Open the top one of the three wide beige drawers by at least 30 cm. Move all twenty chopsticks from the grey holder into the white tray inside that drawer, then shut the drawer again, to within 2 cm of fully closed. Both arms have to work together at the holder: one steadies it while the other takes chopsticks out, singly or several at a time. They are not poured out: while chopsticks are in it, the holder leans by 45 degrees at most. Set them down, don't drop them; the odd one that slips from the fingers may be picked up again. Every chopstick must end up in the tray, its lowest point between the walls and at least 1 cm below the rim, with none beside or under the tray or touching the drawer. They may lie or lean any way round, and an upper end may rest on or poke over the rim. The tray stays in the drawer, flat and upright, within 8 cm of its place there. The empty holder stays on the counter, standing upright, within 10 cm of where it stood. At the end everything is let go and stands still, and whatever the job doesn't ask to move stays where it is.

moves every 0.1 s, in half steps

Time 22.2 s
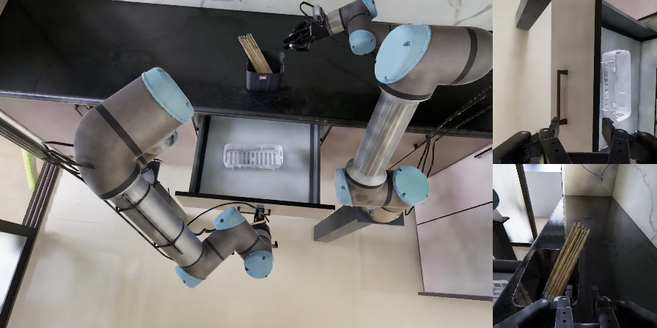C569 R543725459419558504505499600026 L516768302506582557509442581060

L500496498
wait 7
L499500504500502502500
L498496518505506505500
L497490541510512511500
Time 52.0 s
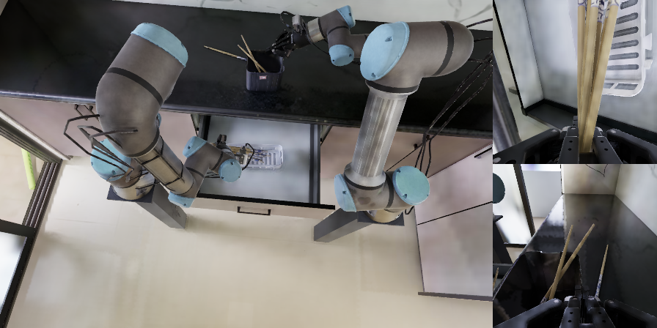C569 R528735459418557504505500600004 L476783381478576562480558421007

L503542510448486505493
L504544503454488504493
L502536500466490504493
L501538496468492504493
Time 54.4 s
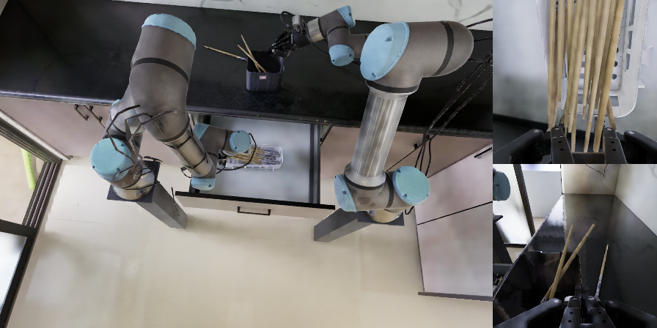C569 R528735459418557504505500600004 L476798379470591529488526404040

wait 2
L503488496
L507478493
L509468491
L511460489
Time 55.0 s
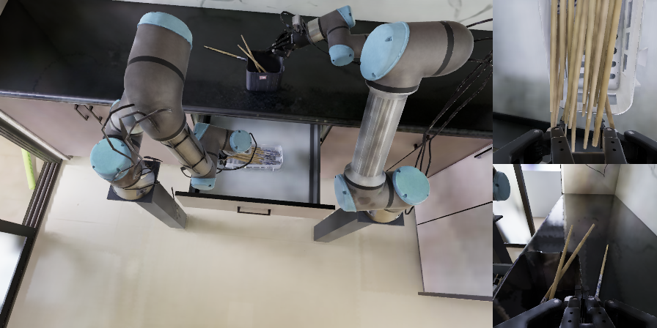C569 R528735459418557504505500600004 L476795379470591529488526404040

L513456488
L513454488
L513454488
L513454488
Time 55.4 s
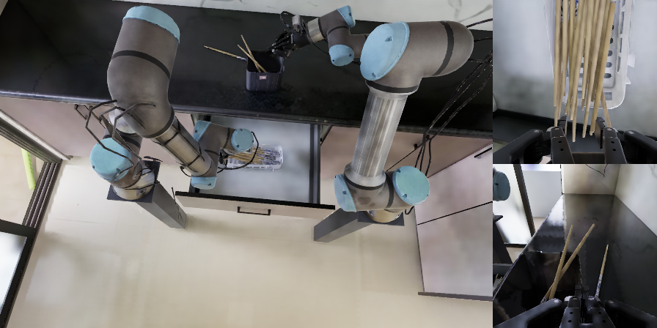C569 R528735459418557504505500600004 L478790377470591529488526404040

L511466490
L507464493
L505462495
L502458498
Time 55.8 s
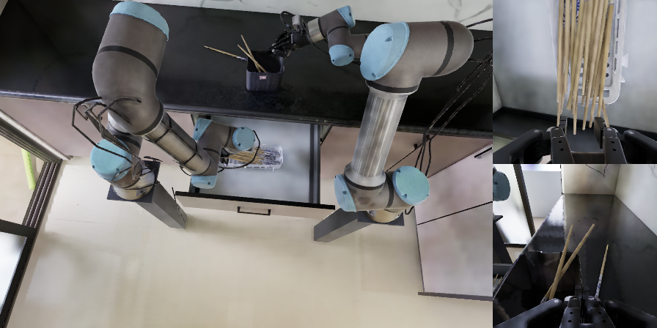C569 R528735459418557504505500600004 L479785376470591529488526404040

L502454498
L500452498
L500464500
L500474500
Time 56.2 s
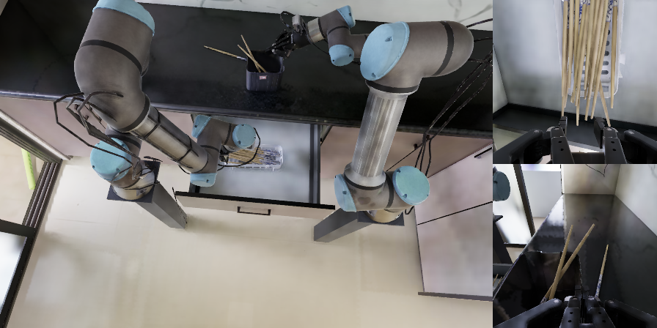C569 R528735459418557504505500600004 L479780376470591529488526404040

L500486500
L500492500
hold
hold
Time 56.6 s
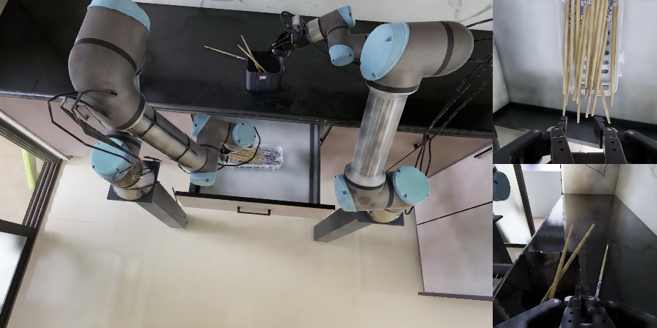C569 R528735459418557504505500600004 L479779376470591529488526404040

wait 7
L493500507504500503500
L473496526518500512500
L445486554535504522500
L421468585559508535500
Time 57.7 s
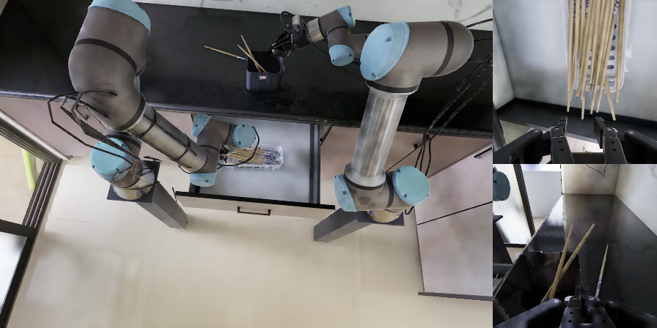C569 R528735459418557504505500600004 L476778379466588534487532406040

L408442613580518542500
L413410635597528546500
L436382642607542544500
L473362635608556540500
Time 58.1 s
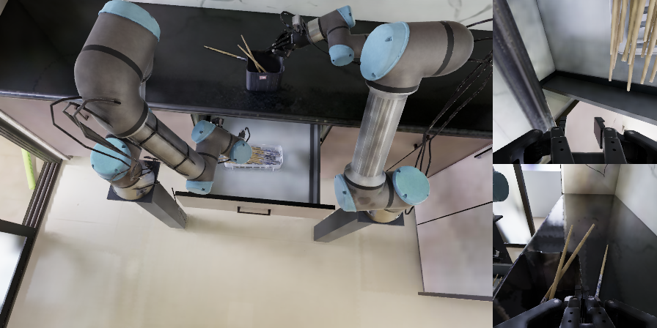C569 R528735459418557504505500600004 L466769394457561566470560425040

L511356616601566535500
L542364589587572529500
L559384561570568523500
L557414537549554518500
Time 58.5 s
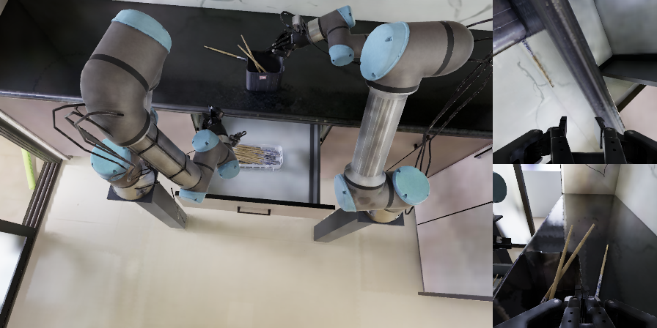C569 R528735459418557504505500600004 L468753406473526593446576463040

L543446519532538512500
L527470508517522508500
L515486504509512505500
L506494501504506501500
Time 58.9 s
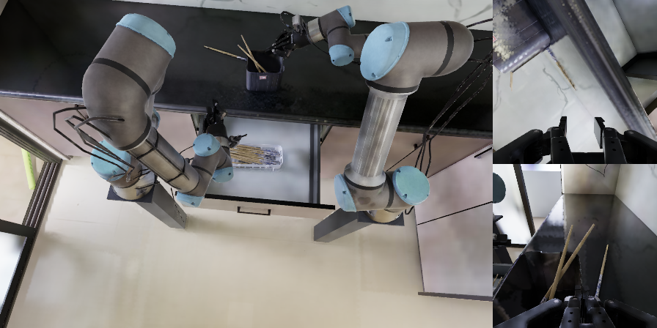C569 R528735459418557504505500600004 L472748408484516597440577478040

L502498500
L500498500
hold
hold
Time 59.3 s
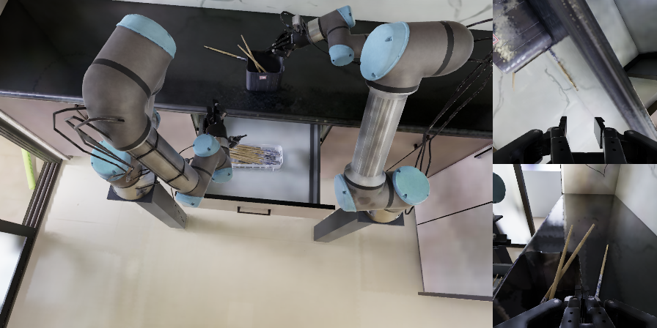C569 R528735459418557504505500600004 L473748408485515598439577479040

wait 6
L504496503502500500500
L512486515504504501500
L524470529510508501500
L541450547514512502500
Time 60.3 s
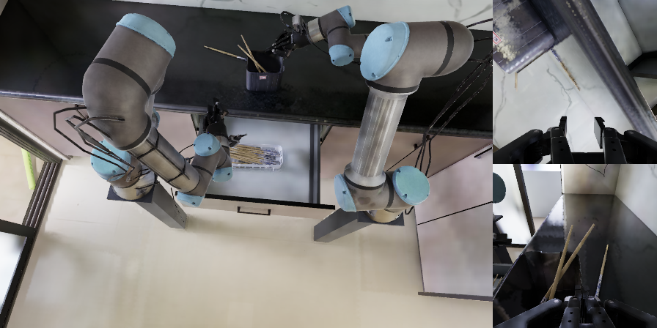C569 R528735459418557504505500600004 L474746409486513598439577481040

L555432565519518504500
L569418582521524505500
L581410594521530507500
L591408605517536510500
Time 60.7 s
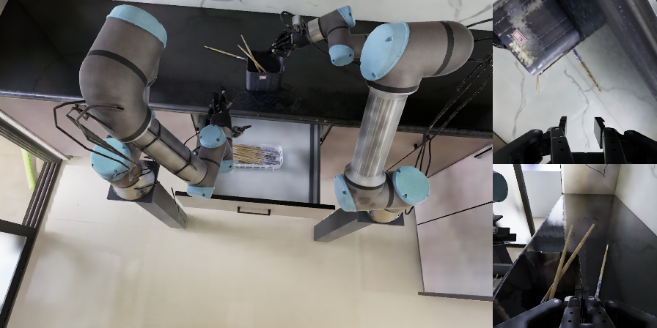C569 R528735459418557504505500600004 L481737418495504600436577494040

L595412610513540510500
L594422615506542513500
L590434613498544514500
L579448611490542513500
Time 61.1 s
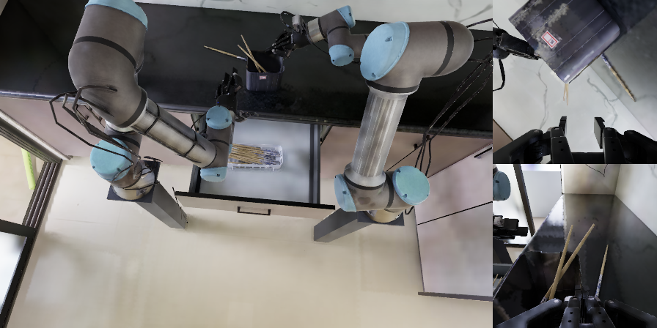C569 R528735459418557504505500600004 L493727432512500599432573508040

L566466604482542515500
L551482594474538514500
L535494582469534512500
L523502568467528508500
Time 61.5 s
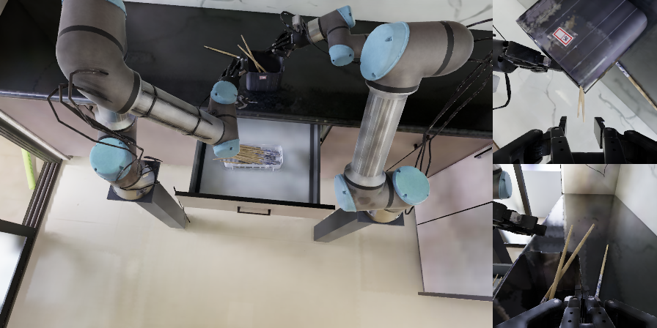C569 R528735459418557504505500600004 L499724443526508596430570513040

L511506553467524506500
L503508540471518506500
L499508526476512503500
L498506516484508502500
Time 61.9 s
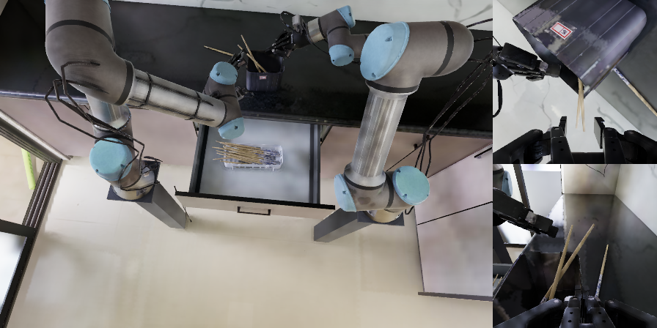C569 R528735459418557504505500600004 L501724449535522591429570510040

L499502510490504501500
L499500504
L500500502
hold
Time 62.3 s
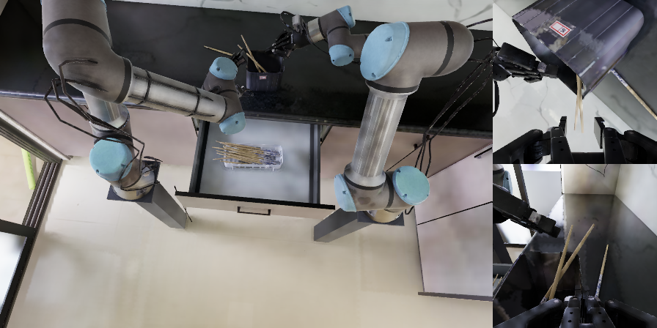C569 R528735459418557504505500600004 L500725450536526590429569509040

hold
hold
hold
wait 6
L505504509500500500492
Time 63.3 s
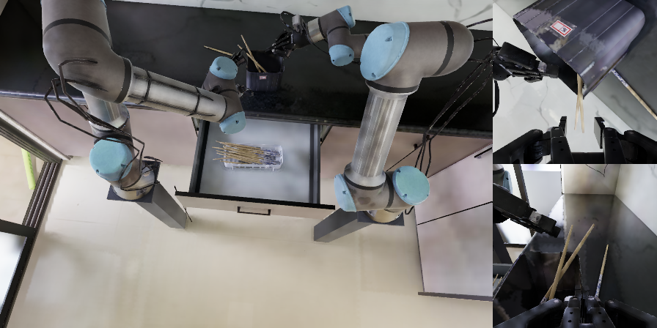C569 R528735459418557504505500600004 L500725450536526590429570509040

L509508519500500500492
L514512528500500500492
L517514534
L517514534
